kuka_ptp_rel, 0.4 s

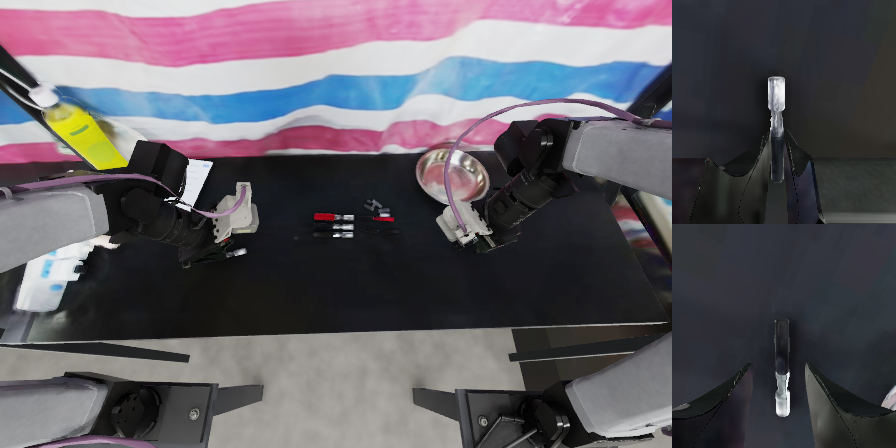R joints 4 107 69 -63 -22 -114, 297 -258 21, -19 36 -91, 90 43 -1, 39. L joints -8 89 48 -37 25 62, 264 227 20, 13 -44 -89, -96 -29 1, 9. Camera 57 -2 551, 46 2 -89, 2 -100 -1

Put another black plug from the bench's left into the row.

R: GRIP(38.2)
L: PTP_REL {A1 -5.20, A2 -1.04, A3 7.35, A4 -5.99, A5 -2.93, A6 -4.65}
L: GRIP(0.0)
